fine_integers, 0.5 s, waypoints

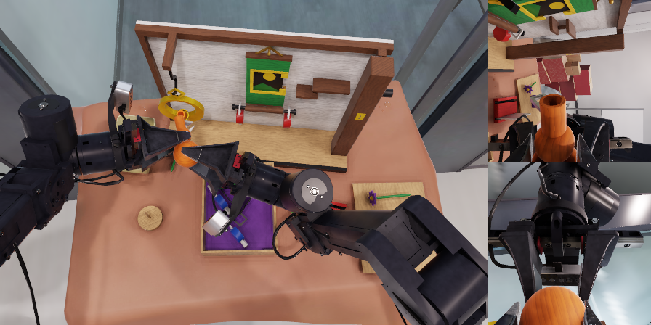R 367 78 240, 29 92 27, -8 -26 96, 42. L 389 92 246, 24 -94 -24, -8 -27 96, 29. Camera 126 -3 813, 37 0 -93, -3 -100 -1
36686,7829,24049,2739,17413,23031,4169,38879,9194,24614,18188,905,2791,2874

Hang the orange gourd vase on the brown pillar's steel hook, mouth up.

36730,7879,23994,2798,17434,23006,0,38969,9037,24555,18214,899,2823,0
